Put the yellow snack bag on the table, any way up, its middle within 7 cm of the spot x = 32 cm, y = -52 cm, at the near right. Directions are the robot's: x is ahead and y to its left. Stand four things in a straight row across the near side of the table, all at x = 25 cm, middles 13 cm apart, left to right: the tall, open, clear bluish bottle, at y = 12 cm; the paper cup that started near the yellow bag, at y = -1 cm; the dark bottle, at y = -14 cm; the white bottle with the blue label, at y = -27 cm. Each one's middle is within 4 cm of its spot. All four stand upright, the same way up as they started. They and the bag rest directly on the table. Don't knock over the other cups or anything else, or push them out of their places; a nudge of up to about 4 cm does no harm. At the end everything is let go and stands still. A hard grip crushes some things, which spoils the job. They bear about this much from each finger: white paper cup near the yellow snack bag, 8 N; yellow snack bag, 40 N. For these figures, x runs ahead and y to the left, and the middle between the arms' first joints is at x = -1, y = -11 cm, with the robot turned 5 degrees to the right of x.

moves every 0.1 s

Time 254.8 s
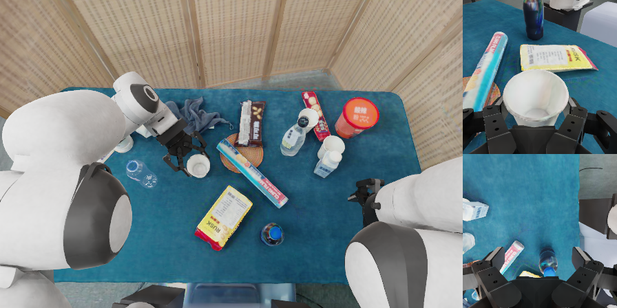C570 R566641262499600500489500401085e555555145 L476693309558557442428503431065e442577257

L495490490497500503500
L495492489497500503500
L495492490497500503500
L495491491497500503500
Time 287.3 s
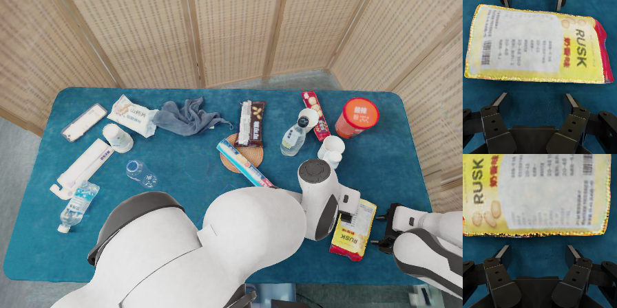C570 R618711262484598507540500592068e604561190 L583711274542589482461500408068e482581241

L503502500
L503501501
L503500501
L503500502
L503500502
L503500502
L503500502
L503500502
L503500502
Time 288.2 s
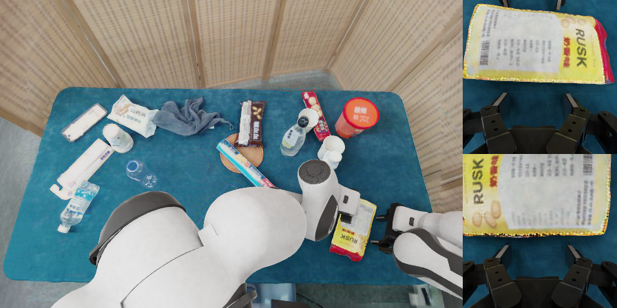C570 R618711262484598507540500592068e604561190 L583711274542589482461500408068e483582241

L502500501
L502500501
hold
hold
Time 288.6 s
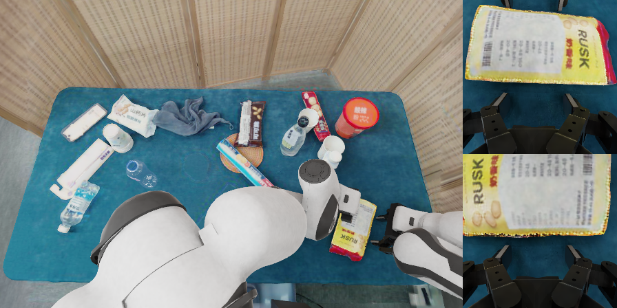C570 R618711262484598507540500592068e604561190 L584711275543589482461500408068e483582241

hold
hold
R502485500500500500517 L499490499499500500517
R503470499500500500517 L498480500499500500517
R503450497500500500515 L496466500499500500517
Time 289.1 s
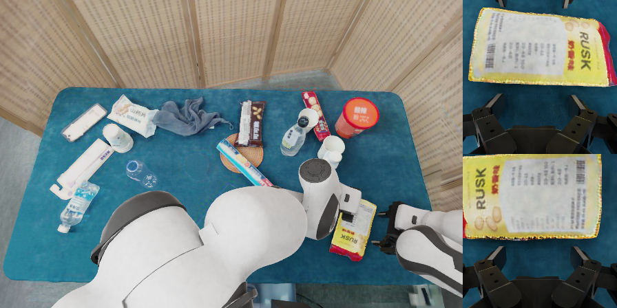C570 R617709263482598508539500592081e604561188 L584711275543589482461501408081e483582241

R505437492 L493453500
R499441486496504495500 L485444499
R489451479494507494500e442474469 L478439500
R481471476492515495500e454481475 L464445501499499502500
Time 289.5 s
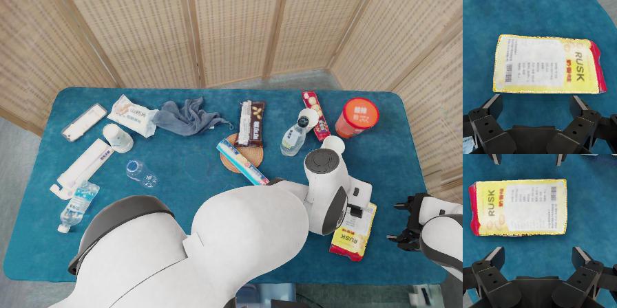C570 R618688267482598513541496591085e591554177 L586697277545587482460502409085e479576238

R475486476492523497500e465488478 L451453500498499503500
R479500479494520499500 L454469497498499504500
R477507482495519500500 L448477496498500504500
R474508486496520501500 L446482496499501503500
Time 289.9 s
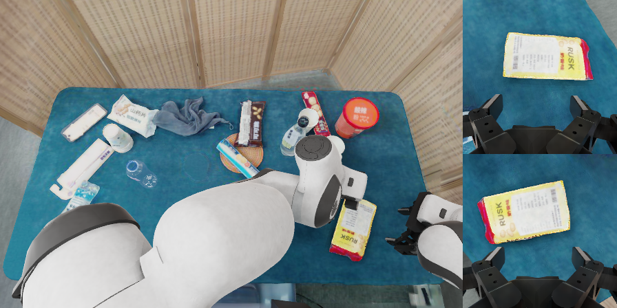C570 R614683263486598512558498582085e584551171 L577688280545588482461501408085e472568235

R475507489497518501500 L452486495
R470505490499520501500 L447486496
R467504490500522501500 L444484497
R469505490500519501500 L450485495
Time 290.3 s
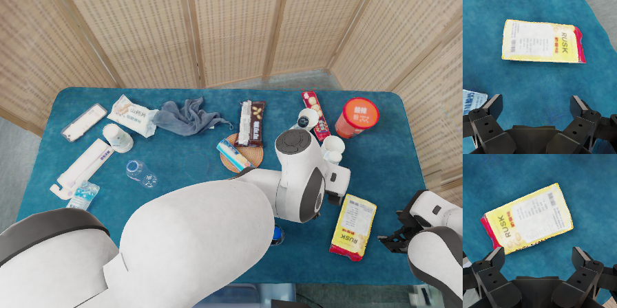C570 R610682263489599512570499571085e581551169 L568686282545588482460501408085e467564233

R465504490500520501500 L447483496499502502500
R464504489500521501500 L444482496
R467505489499518501500 L451484495
R465505489499519501500 L447484495
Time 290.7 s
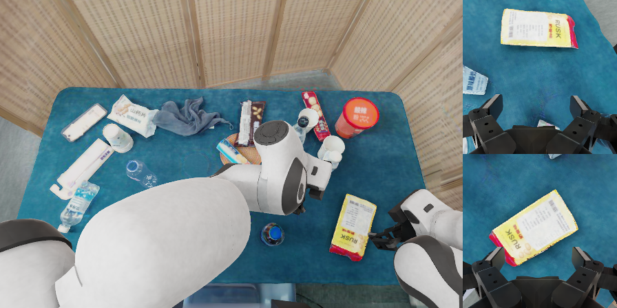C570 R603679263492599515583499555085e577551164 L555683285544587481459501409085e461560230

R464505488499521502500 L445484495
R468507488500519502500 L451486494499501502500
R466507488500520501500 L447485495
R465507487500522501500 L444484496499501502500
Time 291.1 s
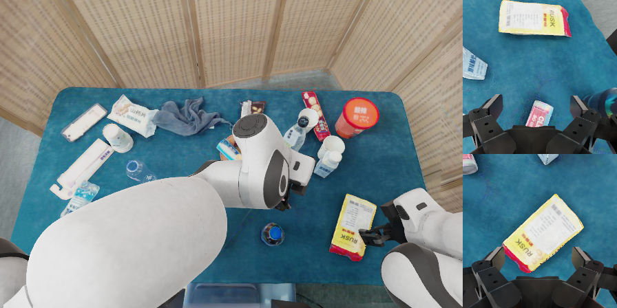C570 R597677263495598517592498539085e574551160 L545680286544587480458501409085e456557227

R468508487499519501500 L451486495
R466507487499519502500 L448485496
R465506486499521502500e493504482 L445484496500501501500
R469508486499518502500 L452486494
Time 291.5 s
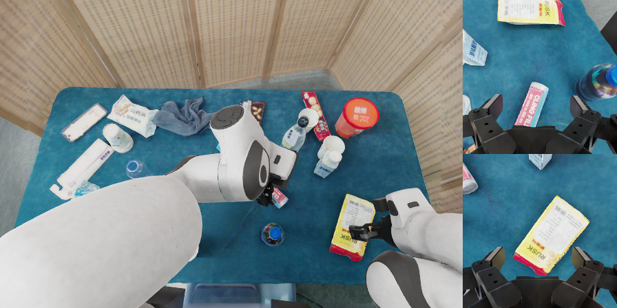C570 R591675263498598518597498523085e571551157 L535678289544587480457501410085e452554224

R467507485499519502500 L448485494
R465507484498521502500 L446485494
R470508484498519502500 L453486493
R468508483497520502500 L449485494499501502500
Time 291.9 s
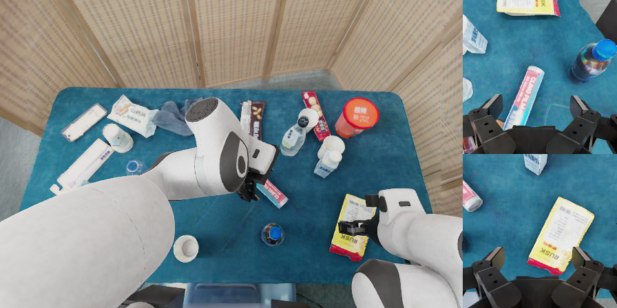C570 R584672264501598520600498503085e568552152 L523674292545587480456501410085e448552220

R467508482497521502500 L447485494
R470509482497519503500 L452487492
R468508482497520503500 L448487493
R466508481497522504500 L445487493499501503500
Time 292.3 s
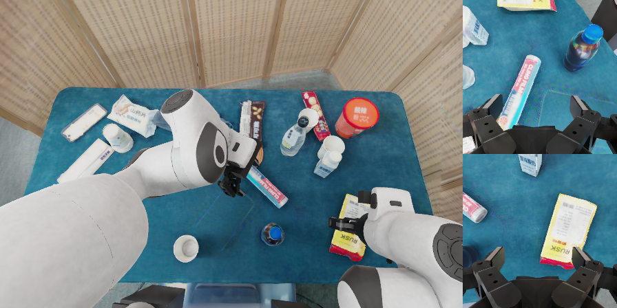C570 R578670264506598519599497485085e565553150 L513671294546586479456502410085e445550217

R470509481497519504500e511507486 L451489492499502503500
R467509482497520504500e512507486 L447488492499502503500
R464508483498521503500 L445488493499502503500
R467510483497518503500 L451489491499502504500
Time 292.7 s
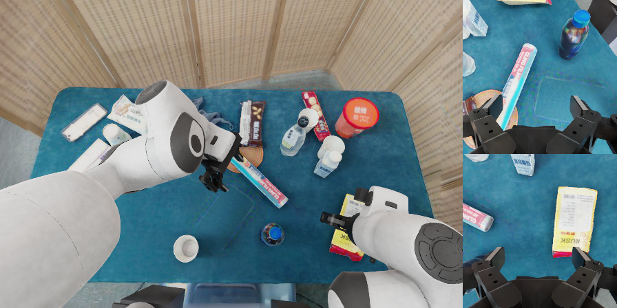C570 R572668263508598519594499466085e565554146 L501669297546586478455502411085e442550215

R466509483497519502500 L448488491499501504500
R465509483497520502500 L446487491499501504500
R468510483497518503500 L453489489499501503500
R466509483497519503500 L450488490499502503500
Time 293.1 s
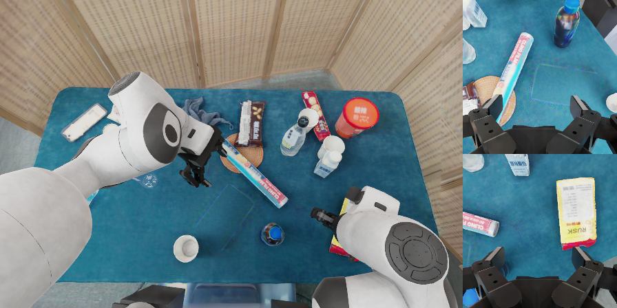C570 R566666263512598518586499450085e564555145 L490666299546586478454502411085e440549213

R465508483497521504500 L448487491499502503500
R468508484496518504500 L454489490498502503500
R467506485496520503500 L452487491498501503500
R466505487496522503500 L450486493498501503500
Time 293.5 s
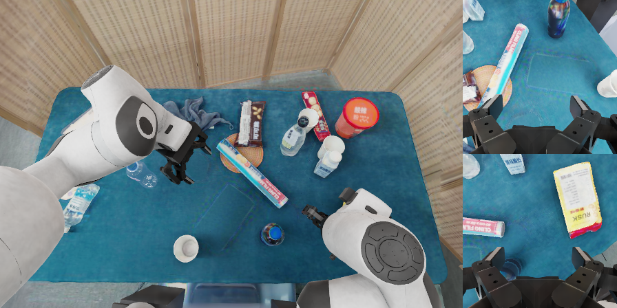C570 R559665262514598516576500435085e563555144 L479664300545586478453502412085e438548212

R470506487496519503500e506497507 L456487493498501503500
R468506487496519503500e506496509 L453486495498502503500
R467506487496521504500 L451485495498502503500
R470508487496519503500 L457487494498502503500
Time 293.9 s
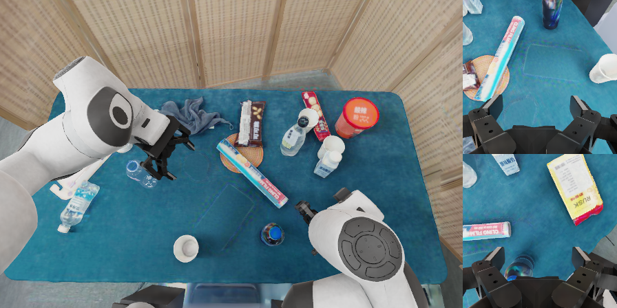C570 R553662261515598515562502422085e562555144 L468661302545586477452502412085e436548211

R469508487495520503500 L454486495498501503500
R468508487495522503500 L452487495498501503500
R471510488495519503500 L458488493498501503500
R470510489495520502500 L455488494498502502500
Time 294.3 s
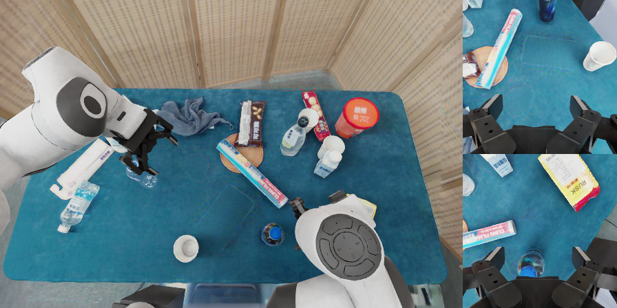C570 R547659261517598513547504412085e561555143 L457658304545587478452503412085e434548212

R470511489494521502500 L452488495497502502500
R473513489494519502500 L458490494497502503500
R475515490493520503500 L454490496497501503500
R476517491493522503500 L452491498496502503500
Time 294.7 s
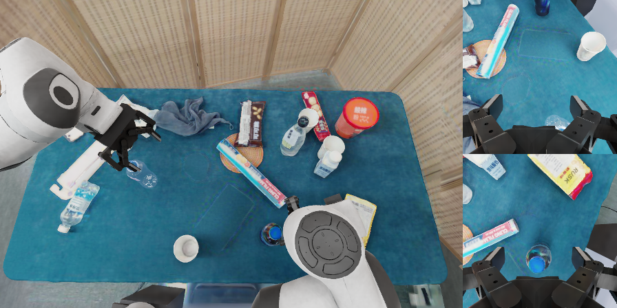C570 R541657260518598511531505405085e559555144 L446654306545587478451504413085e432548212

R480519491493519503500 L458494497496502503500
R482519492493521502500 L454496498496502502500
R484520492493522502500 L453498498495502502500
R486519492493520502500 L458500497495502502500
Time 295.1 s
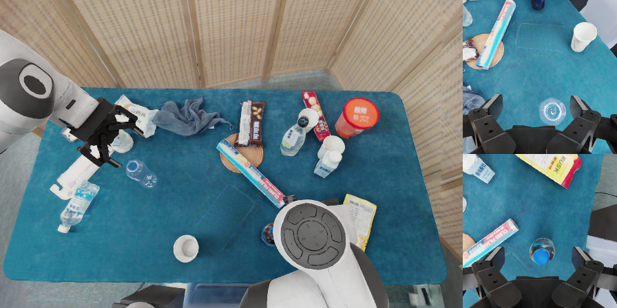C570 R538657259518598509515506401085e558554146 L437652307545587478450504414085e430549213

R481524492493517502500 L464508494495502502500
R476528492493513502500 L473515491495501503500
R474530492493511502500 L479519488495501503500
R477529492493509502500 L484517488496501503500
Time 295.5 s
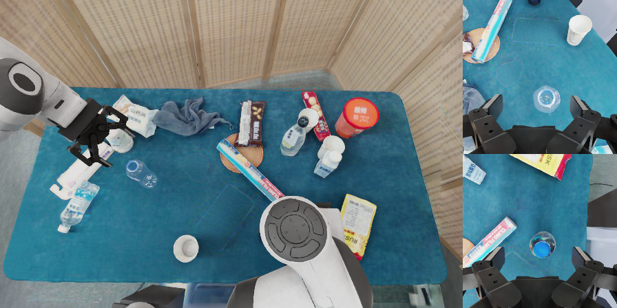C570 R534659259519598505503505400085e556553149 L430655308545586477449503414085e429550217

R482531494494507502500 L487514488497501503500
R487532495494505502500 L489512488497500503500
R490532495495504502500 L490510488497500503500
R491532495495504502500 L491510487497500503500
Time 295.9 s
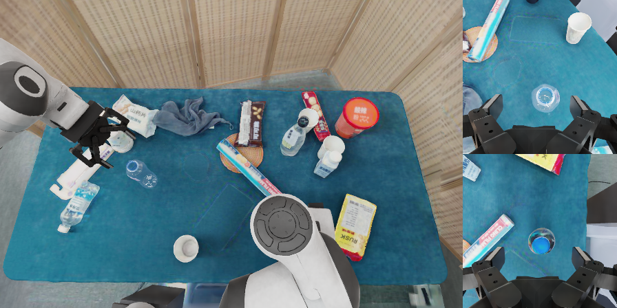C570 R531661259519598504501504400085e555552152 L430657308545586476448503414085e429551219

R492532494495504502500 L492510487498500503500
R493532494496504502500 L493511487498500503500
R494532494496504502500 L493511486498500503500
R495530493496503502500 L494509486498499503500
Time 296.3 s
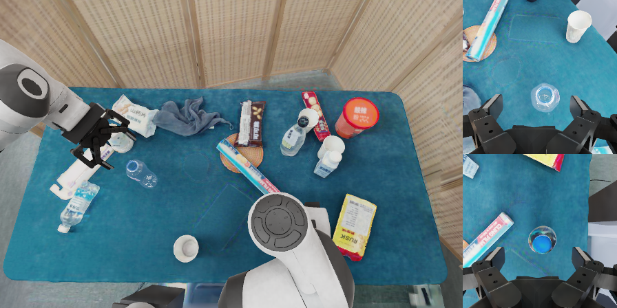C570 R530664259518598503501503400085e555551155 L429659308545586476448503415085e429551219

R496528492496503502500 L494507487498499503500
R497526491496503501500 L494506487498500503500
R497524491496503501500 L494505488498500503500
R497523491497503501500 L494504488498500503500
R497523491497503501500 L494504488498500503500
R498523491497504501500 L494504488498500503500
R498523491497504501500 L494504488498500503500
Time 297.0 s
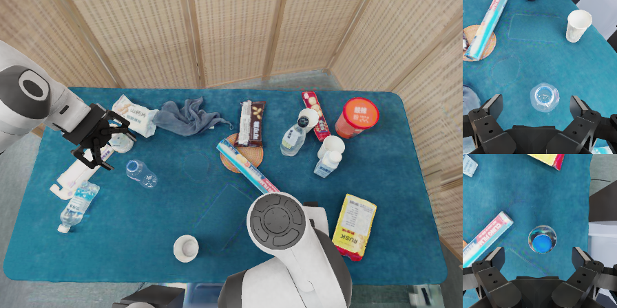C570 R530665259518598503501503400085e554550156 L429659308545586476448503415085e429551219

R498523491497504501500 L494504488498500503500
R498523491496503501500 L495504488498499503500
R498523491496503501500 L496502491
R497521492497503501500 L497499493
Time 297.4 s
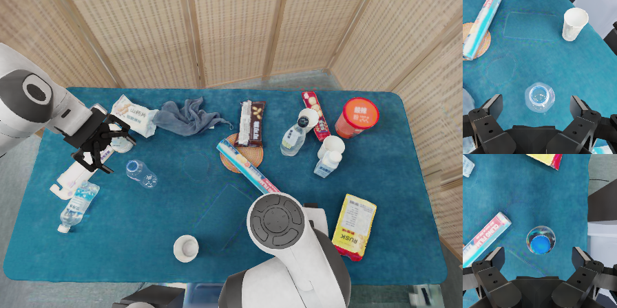C570 R530666259519598502500502400085e554550157 L428661306543586474447501415085e429551219

R497518494497503502500 L497497495
R497516494498502502500 L497496496
R497515494498502501500 L497496496
R497515494498502501500 L498496496
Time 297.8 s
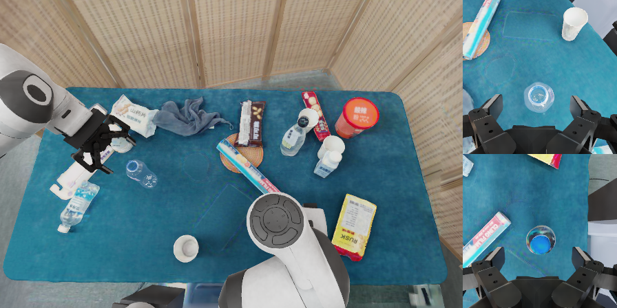C570 R530667259518598502500502400085e554550157 L428662306543586474447501415085e429551219

R497515494498502501500 L498496496
R498515494498502501500 L499496497
R498515494498502501500 L500496497
R498515494497502501500 L500496497
R498515494497502501500 L500497497
R498515494497502501500 L500497497
R498515494497502501500 L500497497
R498515494498502501500 L500497497
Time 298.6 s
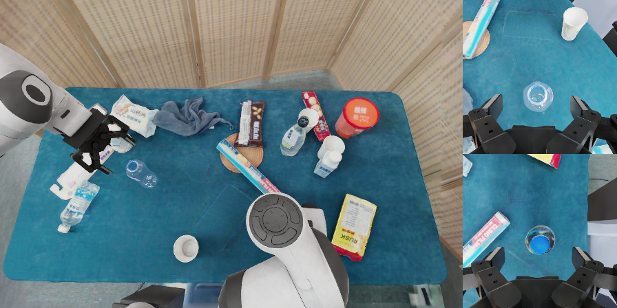C570 R530668258518598501499501400085e554550158 L428661305543587474448500415085e429551219

R498514495498502502500 L500497497
R497510496 L500497497
R497506497 L500497498
R498504498 L500498499
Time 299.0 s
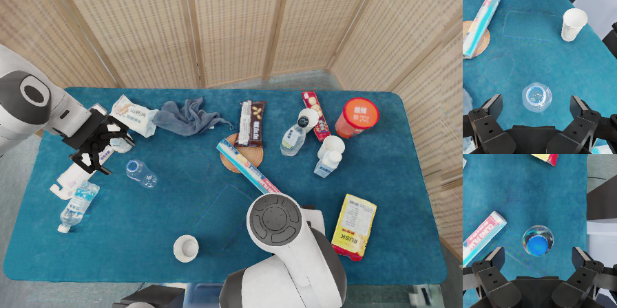C570 R530670258518598500499500400085e554549160 L428660305543587474449500414085e429550218

R498503498
R498503498
R498503498
R498503498
R498503498
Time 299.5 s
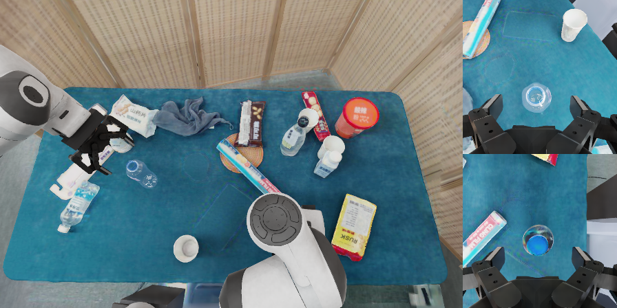C570 R530670258518598500498500400085e554549160 L428660304543587475449500414085e429550217

R498503498
R499503498
R499502498
hold
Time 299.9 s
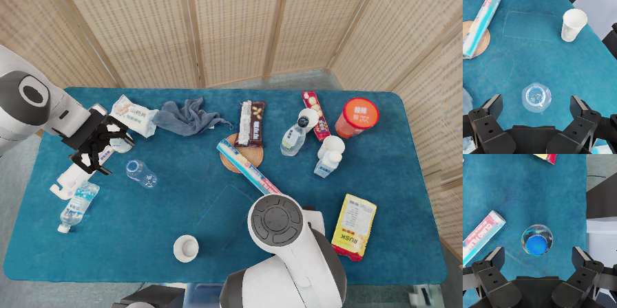C570 R530671257517599500498500400085e554549160 L428660304543587475449500414085e429550217

hold
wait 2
R500508501 L504510499
R502517502 L509518497
R504523503 L512524495
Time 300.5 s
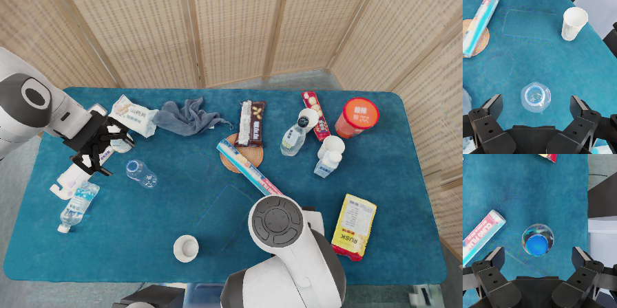C570 R530672258516599500498501400085e554549161 L428662304542587475449500414085e429550217

R506527503 L516527494
R507524503 L517525496
R508520504 L516522498
R508512505 L513514501
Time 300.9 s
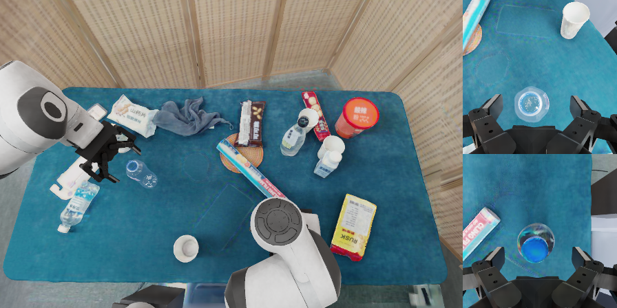C570 R530680257514599499497499400085e553548167 L430669301540588474449498414085e429550218

R508506505500499497500 L511509503
R508501505501499496460 L509504505500500497460
R507499505501498496460 L508503506500500497460
R507498505501498497460 L508503506500500497460
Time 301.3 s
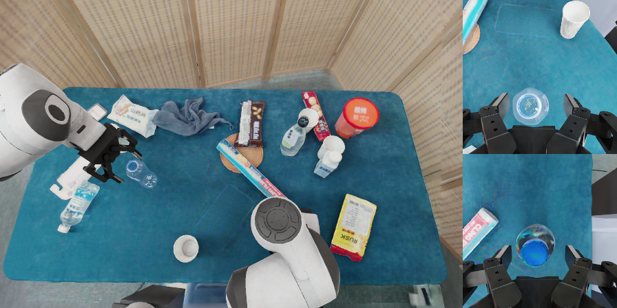C570 R530681257514599498496499400061e552547169 L431670301540588474449498414062e430550218

R506498505501498497460 L508503506500500497460
R506498505501498497460 L508503506500500497460
R506498505501498497460 L508503506500500497460
R508500502500498496467 L508502506501500497466
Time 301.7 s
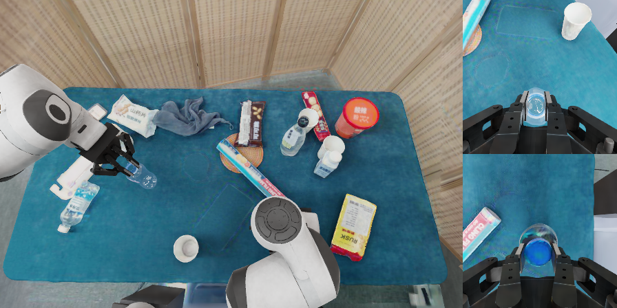C570 R530681258514599499497500400032e552547169 L432670301542587474449498414019e430550218

R508500502500498497468 L505502505501501498481
R507500502500498497468 L502502504501501499481
R507500502500498497490 L501502504501501499481
R507500502500498497490 L501502504
R507500502500498497490 L501502504
R507500502500498497490 L501502504
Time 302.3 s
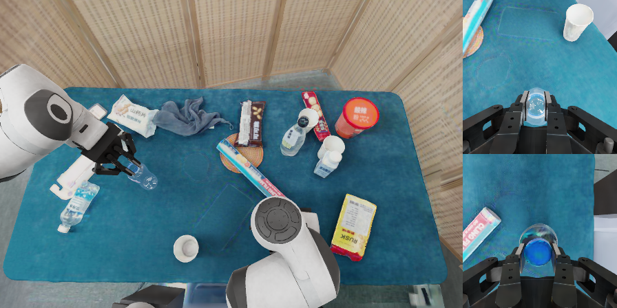C570 R530681258514599499497500400032e552547169 L433670301542587474449499414019e430550219

R507500502500499497490 L501502503
R507494501 L501496503
R505488501 L501490503
R504479500 L500481502
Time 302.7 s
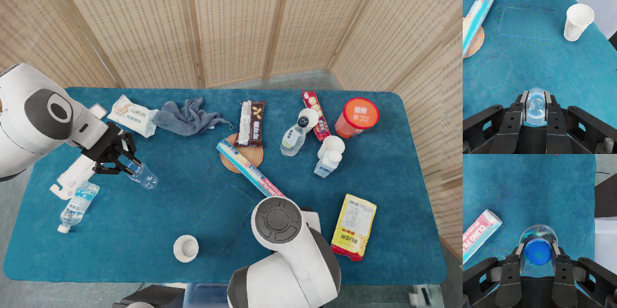C570 R531681258515599500498500400032e552547169 L433670302542587474449499414019e430550219

R503470500 L500473502
R503470501 L500474499
R501472503 L500478497
R500476503 L499483494
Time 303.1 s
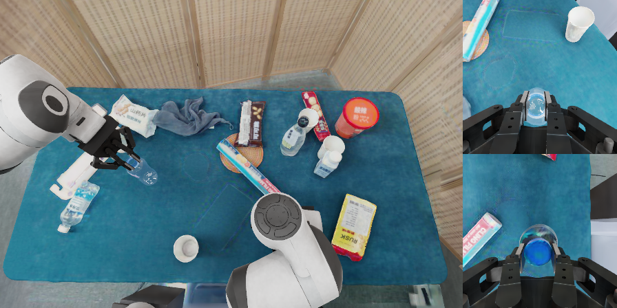C570 R532678258517599498497499400032e553548167 L433666304543587475448501414019e430550219

R500480502 L499487492
R500482501 L499488491
R500483501 L499488492
R500483501 L498490493
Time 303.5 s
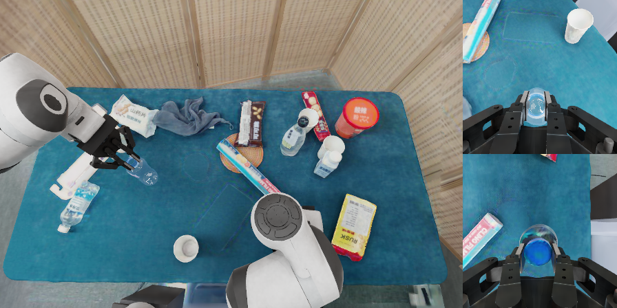C570 R532677258517599498497499400032e553548167 L433665304543587474448501415019e430550218

R499483501 L498491493
R499483501 L498492493
R499483501 L498492493
R499483501 L498492493
R499483501 L498493494
R499484501 L497495494
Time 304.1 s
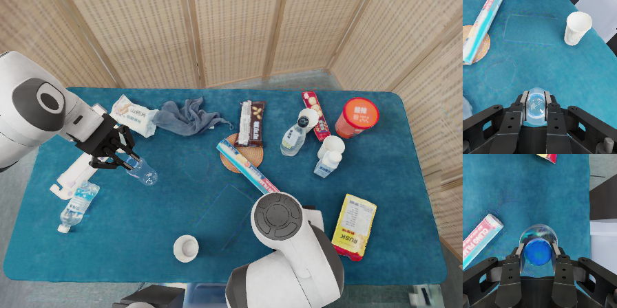C570 R532676258518598498496499400032e553548166 L434663303543586474448501415019e430550217

R499487501 L497498495
R498493499 L497501495
R497498498 L497502495
R496502497 L497503495
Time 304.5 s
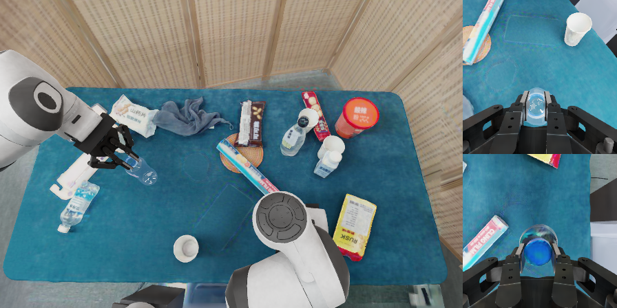C570 R533672259518598500497501400032e553549162 L434662303543587475448501414019e430550216

R496504497 L497502495
R496505497 L497502495
R496505497 L497502496
R496505497 L497502496
R496505497 L497502496
R497505497 L497502496
R497505498 L497502496
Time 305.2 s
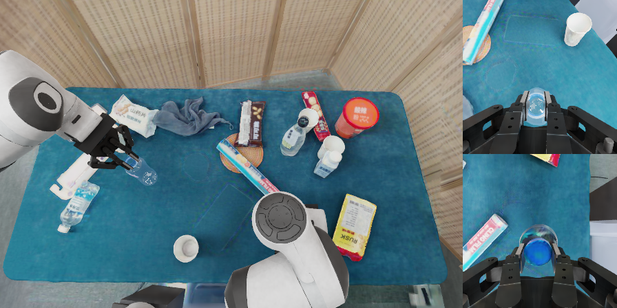C570 R532672259517598500498501400032e553549162 L434662303543587475449501414019e430550216

R499505498 L497502496
R499505498 L498502496
R499505498 L499501498
R499505498
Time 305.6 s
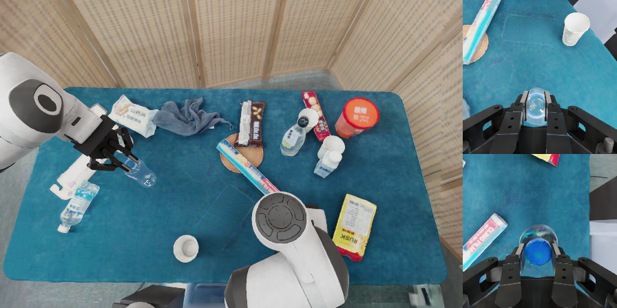C570 R532672259517598500498501400032e554549162 L433663302543587474449500414019e430550216

R499505498
R499505499
R500504499
R500504500
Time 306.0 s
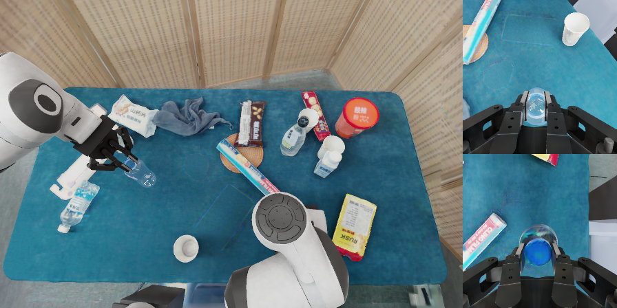C570 R532672258517599500498500400032e554549162 L433663302543587474449500414019e430549216

R499503500
R499503500
R499503500
R499503500
R499503500
R499503501
R499503501
R499502501
R499502501
R499502502
R499502502
R491501500 L502499488
R483500498 L504498477
R474499497 L506497463
R468498496 L508496454
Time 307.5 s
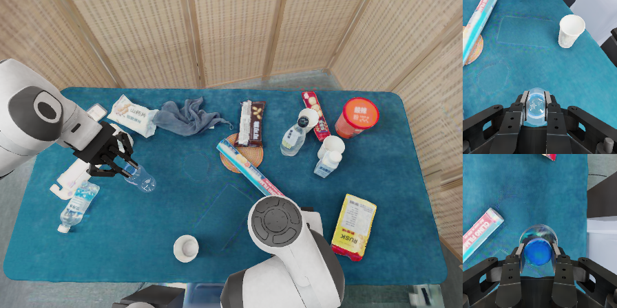C570 R528673257516599499499500400032e554549162 L434663297542587473448499414019e430549211

R467498497 L508495453
R465497498 L508495451
R464498498 L508495451
R462498498499503499490 L507495450
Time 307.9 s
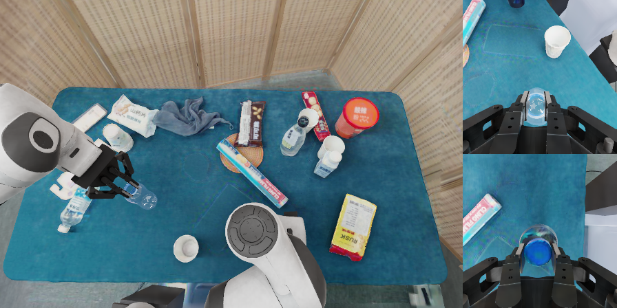C570 R520672255516599501500501400032e554549162 L436662283542586473448499415019e431547199

R471499500499503499490 L505496463
R473500500499503499490 L504496463
R474500500499503499490 L504497461
R473500499499503499490 L505497457
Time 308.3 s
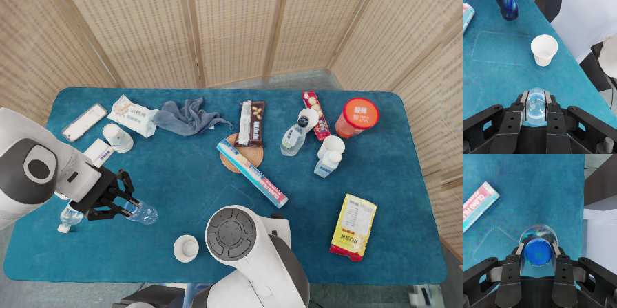C570 R513672254516599500500500400032e553548164 L438662271542587473448499415019e432547186

R473504499499503499490 L506498453
R475507499499503499490 L506497454
R480507500499503499490 L505496464
R484511502500503499490 L504499470
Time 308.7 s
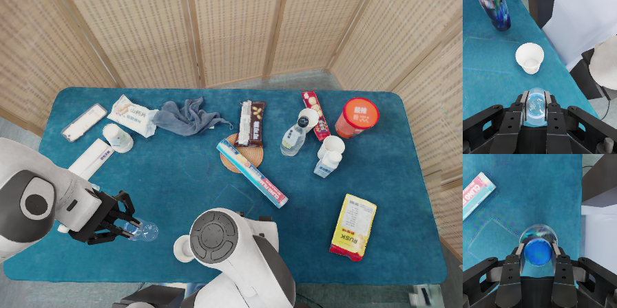C570 R508674252517599499500499400032e551548167 L440663259542587474448499414019e434549173

R486513503 L504501475
R488512505 L503502482
R490511506 L502505488
R492509507 L500506493
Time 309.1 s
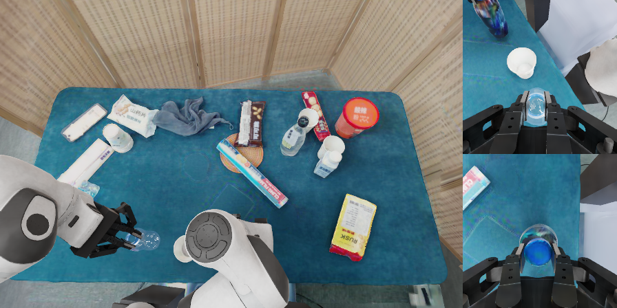C570 R506677251517599498499498400032e550548170 L441665253542587474448499414019e435551167

R494508508 L499508496
R495506509 L499505498
R495506509502502499490 L498505500
R496507509502502499490 L498505502
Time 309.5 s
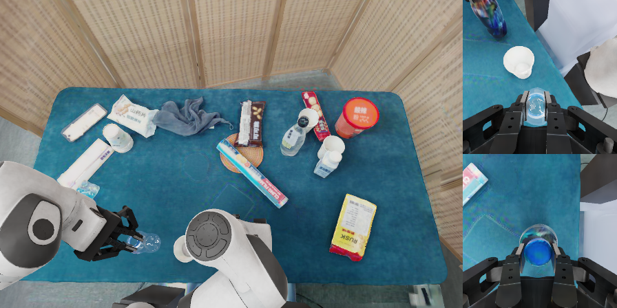C570 R506678251516599497499497400032e550547172 L441668252542587474449499414019e435551167

R496507509503502499490 L498503503
R496508509503501499490 L499505503
R497509509503501498490 L499506503
R498508509503501498490 L499506503
